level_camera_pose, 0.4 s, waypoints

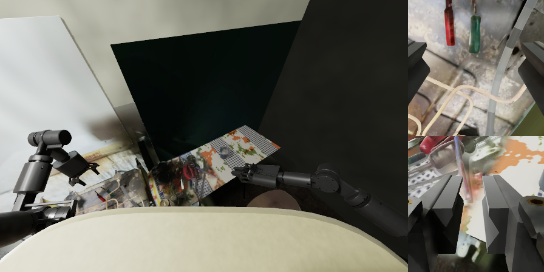R 159 622 343, -69 58 44, 54 0 84, 14. L -630 726 357, -3 100 3, 51 -1 86, 63. Base. Camera 771, 0 73 68, 100 0 0
R540656336431558544554500584014 L342681339497600503551499586063 B500500500

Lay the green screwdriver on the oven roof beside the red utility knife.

done
